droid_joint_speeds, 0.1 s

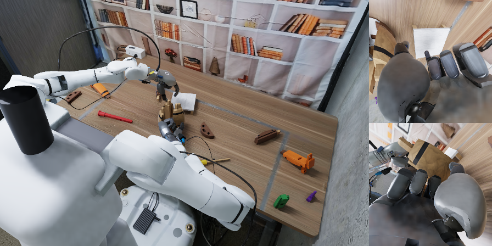R joints -39 -58 -68 -118 -152 -2 16, 488 -33 87, 100 -9 1, -9 -100 -5, 31, tips -61 -144 232, -60 -187 231, -28 -136 138, -7 -141 132, 7 -152 120. L joints 12 48 59 -103 38 4 -32, 596 77 121, 3 6 -100, 96 -27 1, 48, tips -69 138 222, -70 197 222, -32 148 126, -15 158 120, 5 162 111. Camera -231 -439 965, 60 31 -73, 46 -89 0

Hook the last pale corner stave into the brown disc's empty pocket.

[0.00, 0.02, 0.00, 0.01, -0.01, 0.01, 0.00, 1.00, 0.000, 0.000, 0.000, 0.000, 0.000, 0.000, 0.000, 0.000, 0.000, 0.000, 0.000, 0.000, 0.000, 0.000, 0.000, 0.00, 0.00, 0.00, 0.00, 0.00, 0.00, 0.00, 0.48, 0.000, 0.000, 0.000, 0.000, 0.000, 0.000, 0.000, 0.000, 0.000, 0.000, 0.000, 0.000, 0.000, 0.000, 0.000]
